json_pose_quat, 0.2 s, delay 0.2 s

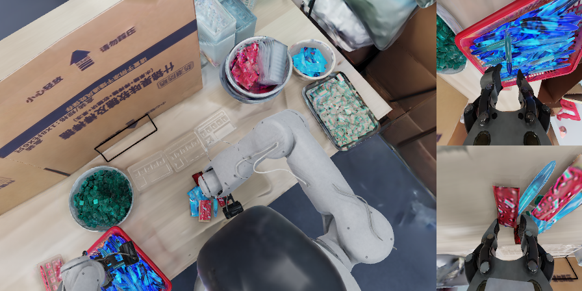R 325 -79 16, 1 0 -100, 14 99 0, 42. L 306 361 144, 0 0 -100, -98 18 -1, 28. Camera 191 10 1306, 20 -15 -97, -59 -80 0
{"right": {"position": [0.325, -0.079, 0.016], "rotation": [0.005, 0.072, 0.997, 0.001], "gripper": 0.042}, "left": {"position": [0.306, 0.361, 0.144], "rotation": [0.001, -0.641, 0.768, -0.003], "gripper": 0.028}}

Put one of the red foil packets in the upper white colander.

{"right": {"position": [0.320, -0.079, 0.011], "rotation": [0.000, 0.072, 0.997, 0.000], "gripper": 0.043}, "left": {"gripper": 0.029}}
